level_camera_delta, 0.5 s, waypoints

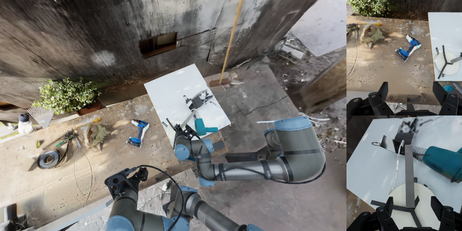R 64 939 184, 10 82 56, 73 32 -60, 75. L -196 669 -72, -19 89 41, 90 -1 44, 88. Camera 1093, -1 96 29, 100 1 0

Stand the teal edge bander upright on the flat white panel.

R502507505500500501494
